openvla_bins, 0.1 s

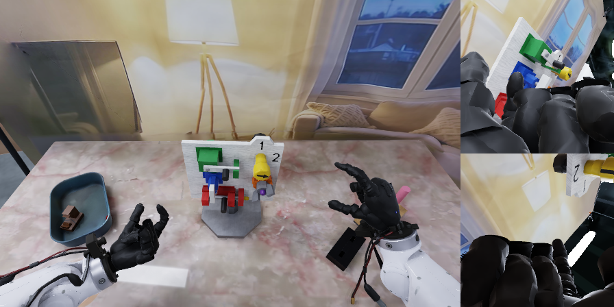R 244 71 570, -96 -20 18, -21 98 -2, 60, tips -33 -115 184, -29 -190 189, -18 -134 104, -4 -136 98, 14 -135 95. L -193 131 606, 3 -82 57, 100 3 -1, 28, tips 9 134 195, 10 173 183, 1 131 108, 14 131 99, 30 132 94. Camera 720, 0 -71 -71

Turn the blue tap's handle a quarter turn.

128 128 128 128 128 128 162 128 128 128 128 128 128 128 128 128 128 128 128 128 128 128 126 128 128 128 128 128 82 128 128 128 128 128 128 128 128 128 128 128 128 128 128 128
